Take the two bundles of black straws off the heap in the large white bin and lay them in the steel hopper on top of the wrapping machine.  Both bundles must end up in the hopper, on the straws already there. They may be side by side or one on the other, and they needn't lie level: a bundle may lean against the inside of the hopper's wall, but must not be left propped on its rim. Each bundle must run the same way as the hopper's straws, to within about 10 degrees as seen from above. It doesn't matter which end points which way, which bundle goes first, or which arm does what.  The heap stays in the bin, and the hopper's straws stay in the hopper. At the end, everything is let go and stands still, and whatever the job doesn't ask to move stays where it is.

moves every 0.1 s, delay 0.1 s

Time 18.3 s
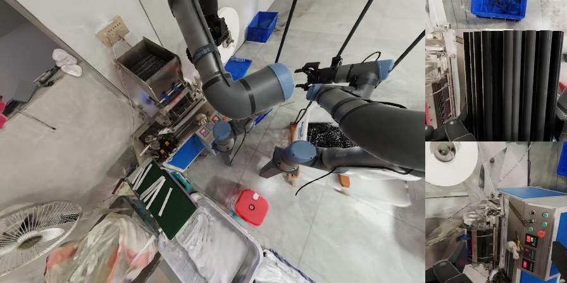C565 R590649403427544553535590474088 L477593426494600505575508434074

L448467500508500509490
L454471500506501507490
L467479500504500505490
L475485501503500503490
L488493500
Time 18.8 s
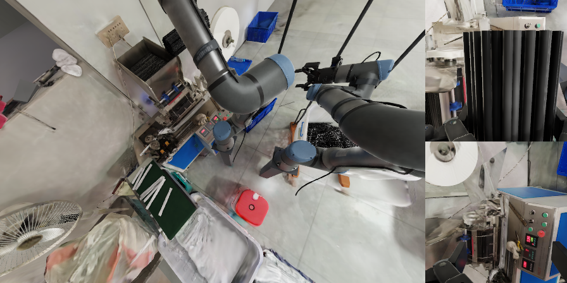C565 R590649403427544553535590474088 L458581426484598514573521435074

L494496500
hold
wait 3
L492499507
L468495527501499501490
L432493552502499502490
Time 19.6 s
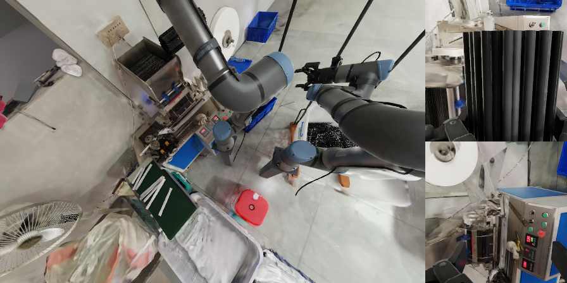C565 R590649403427544553535590474088 L453580429484598515573522435074

L395495572504498503490
L367503578504498504490
L407506550503498502490
L399513544502498503490
L386520539503498503490
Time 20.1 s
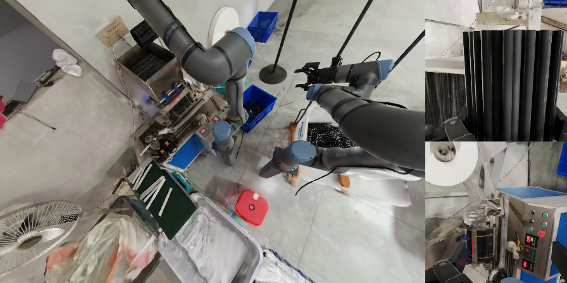C565 R590649403427544553535590474088 L410580455479596519574528439074

L397518534502498503490
L410522522502498502490
L421522515501498503490
L419523513501499503490
L464512505
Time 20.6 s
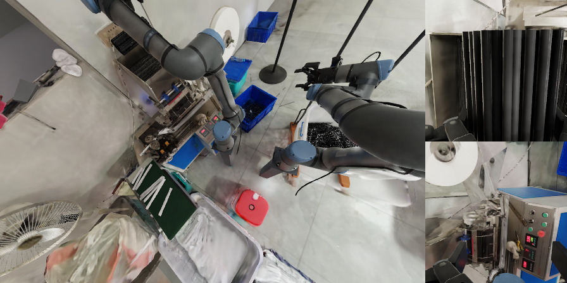C565 R590649403427544553535590474088 L363590467473594521574534442074

L491503501
hold
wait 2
L500507501499499498490
L500512501498499497490
L501517501497500496490
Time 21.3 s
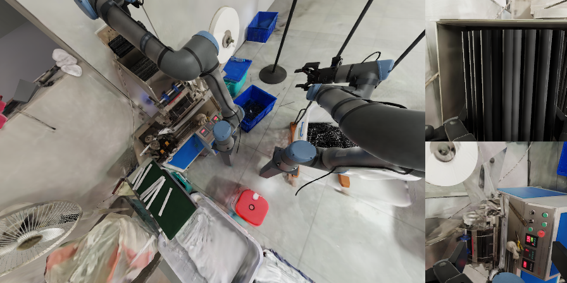C565 R590649403427544553535590474088 L361593468475595520575532442074

L502517500497500496490
L502518500497500496490
L501516500497500496490
L501516500498500498490
L500516500
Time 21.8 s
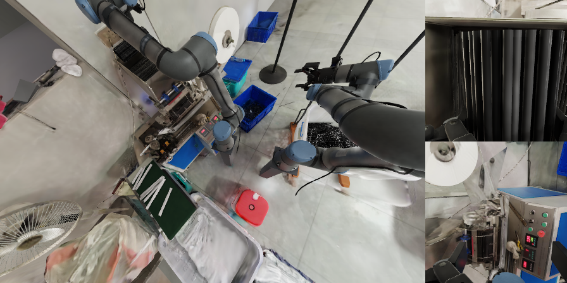C565 R590649403427544553535590474088 L361600468480597516576526440074

L501517500499500499490
L501515500
L501516500
L501513500
L501511499
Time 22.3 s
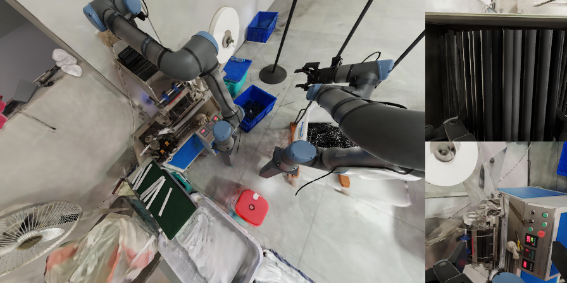C565 R590649403427544553535590474088 L361608468481597515577524440074

L501512499
L501516500
L501515500
L501516500
L502511499
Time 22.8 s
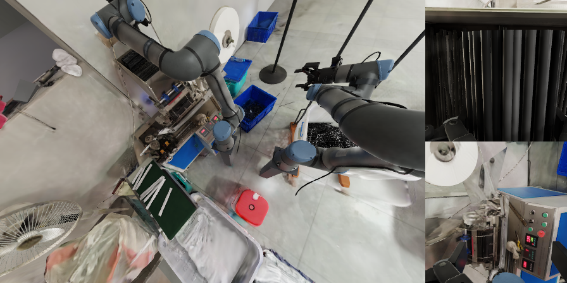C565 R590649403427544553535590474088 L361614468481597515576524440074

L501511500
L501512500
L501516500
L502516499
L501515500
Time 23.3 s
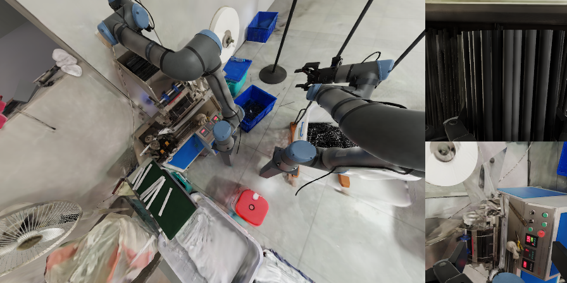C565 R590649403427544553535590474088 L362621468481597515576524440074

L501511500
L501510500
L502510500
L501510500
L501507500
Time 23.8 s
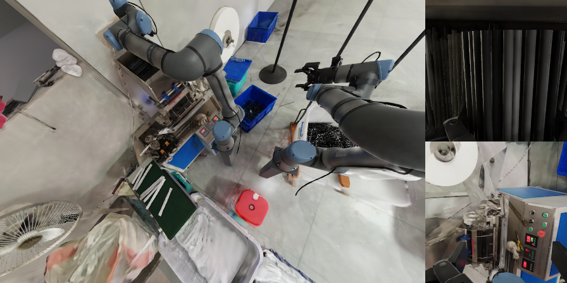C565 R590649403427544553535590474088 L362626468481597515576524440074

L501504500500500500514
L501502499500500500514
L501500500500500500514
L501500500500500500512
L502494499
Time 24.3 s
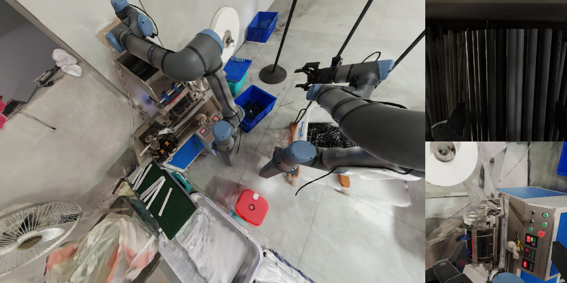C565 R590649403427544553535590474088 L362627468481597515576524440088

L503488498
L505474496
L507464495
L512450490
L517443486
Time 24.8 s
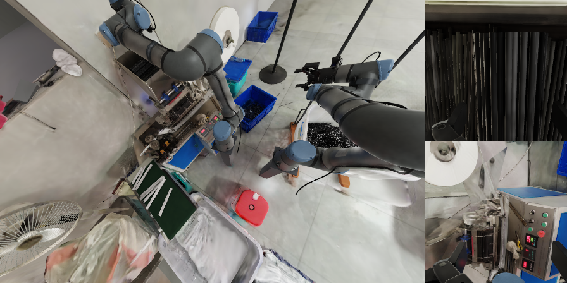C565 R590649403427544553535590474088 L364616466481597515576524440088

L525442479
L531447475
L537453470
L539455468
L541459466
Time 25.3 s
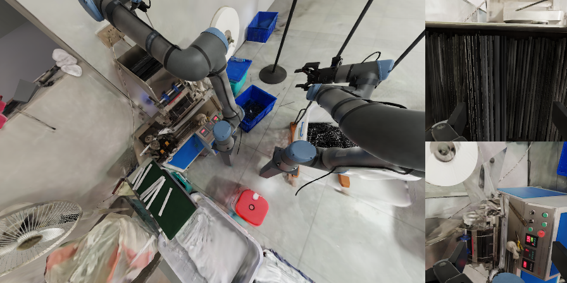C565 R590649403427544553535590474088 L378593455481597515576524440088

L541461465
L542462465501500501500
L543463465
L544463464
L543465464501500501500
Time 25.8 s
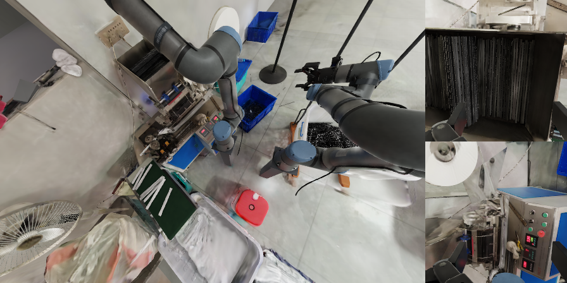C565 R590649403427544553535590474088 L397576440481597516576525440088

L543464464
L543464465
L539468468
L535471471501500501500
L526480479
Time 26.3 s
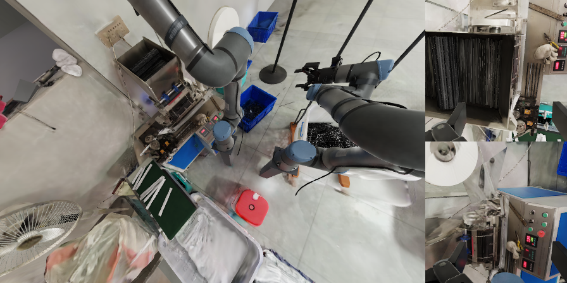C565 R590649403427544553535590474088 L415561425479596517576527441088

L520484484
L509493492
L504496496
hold
hold
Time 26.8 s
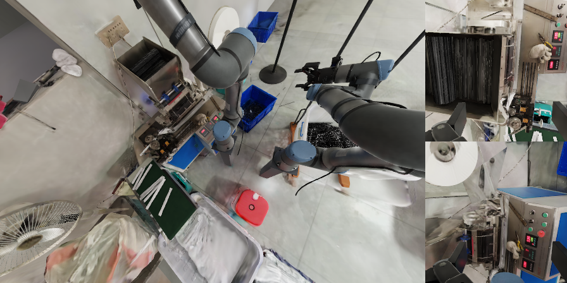C565 R590649403427544553535590474088 L420556421479596518576528441088

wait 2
R503502502500500499500
R511507508500501496500
R525516518501502492500
R540525527501503488500
R554535533500504485500
R567544535499504481500
R580554534498503478500
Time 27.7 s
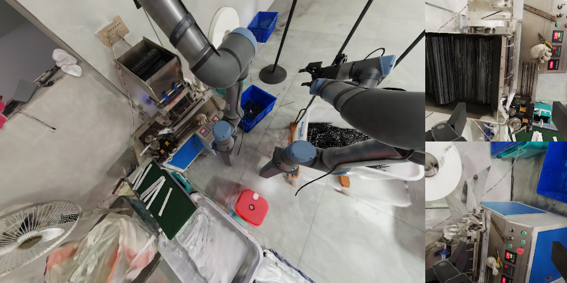C565 R608661415439556556551582473088 L420556421479596518576528441088

R591563531497501476500
R601572525495500475500
R609580516492498474500
R615586504490496474500
R617591491487493475500
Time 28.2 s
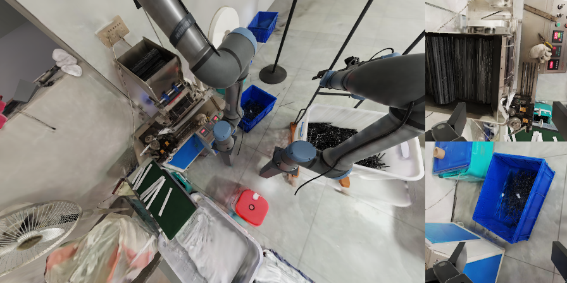C565 R654693425466580549579553468088 L420557421479596518576528441088

R616595477485491476500
R613597465483489478500
R607597453482488481500
R599595444481486484500
R589591437480486488500
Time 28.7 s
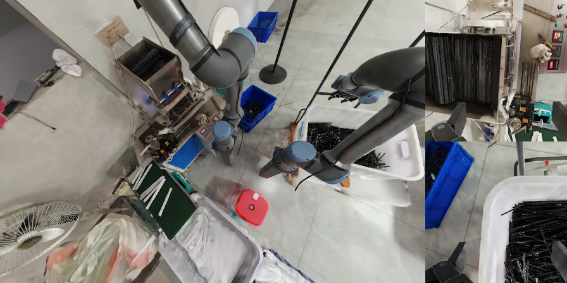C565 R704736409490597522595516475088 L420556421479596518576528441088

R578585433480485491500
R566577433481486493500
R554569435483487495500
R543559441485489497500
R532548449487491499500
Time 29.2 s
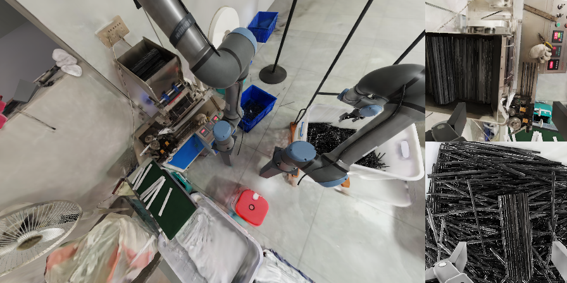C565 R733770380499600493600500494088 L420556421479596518576528441088

R522535461490493500500
R513522476494496501500
R506510489498498501500
R501503497
R499501498
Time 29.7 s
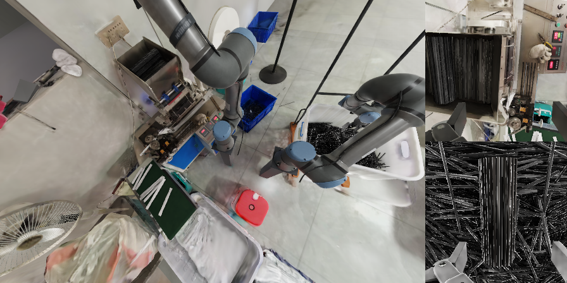C565 R740779370500599485600500501088 L420556421479596518576528441088

hold
hold
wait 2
R500518492
R498557475501500500500
R493592457502501500500
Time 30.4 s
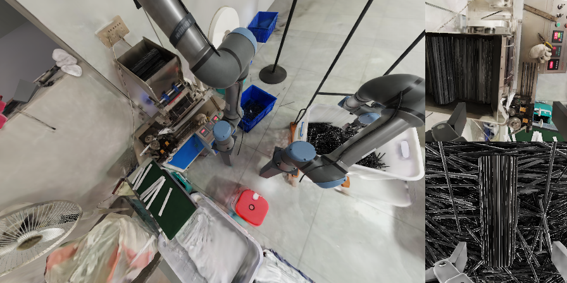C565 R740786367500599485600500501088 L420556421479596518576528441088

R490587458
R492547476
R497514493
hold
hold
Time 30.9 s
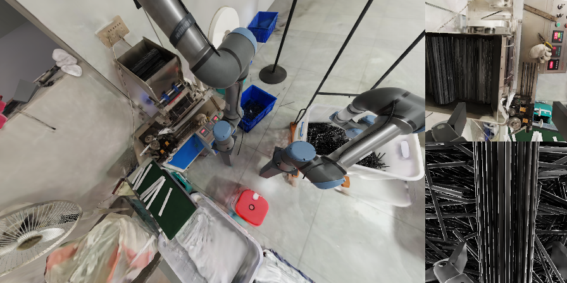C565 R737807357500599486600500500088 L420557421479596518576528441088

hold
R500506499
R499512498
R499517497
R500517497
R500517497
R500517498
R499517498
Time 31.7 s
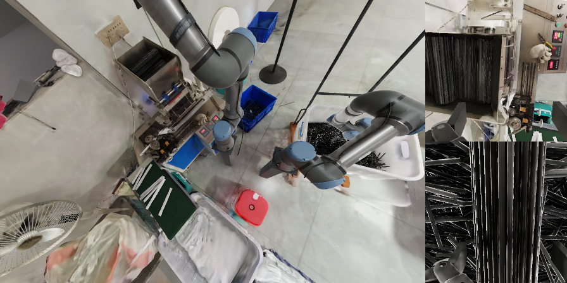C565 R737815355500599486600500500088 L420557421479596518576528441088

R500517498
R500516497
R500515497
R500512498
R500510498
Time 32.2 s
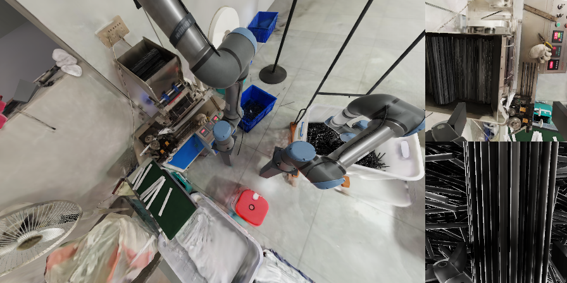C565 R737821355500599486600500500088 L420557421479596518576528441088

R500506499500500499460
R500504499500500500460
R500502500500500500460
R499502500500500500460
R498497499500500500460
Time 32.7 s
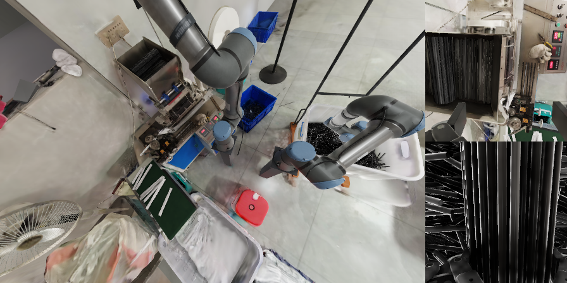C565 R737823355500599487600500500070 L420557421479596518576528441088

R498492498499500500460
R498477499499500501460
R500463500
R498446502
R497438502
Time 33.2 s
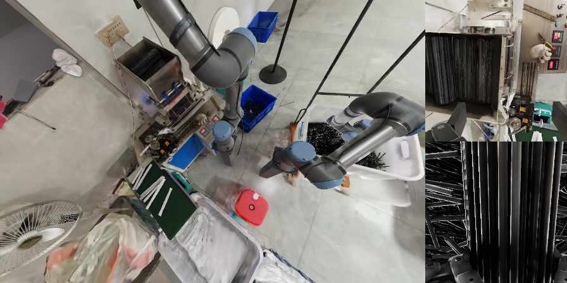C565 R736812354500599486600500500069 L420557421479596518576528441088

R491432504502501503490
R487433505503503505490
R477436508504505507490
R472439509504505508490
R462444512504506509490
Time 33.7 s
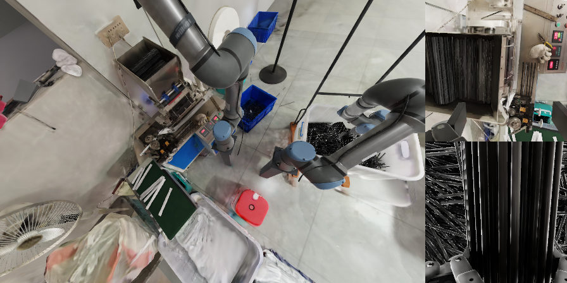C565 R729782356491599490600508495069 L420557421479596518576528441088

R459447514504506510490
R453451515504507510490
R452453516505506511490
R449456516506507511490
R449457517506507512490
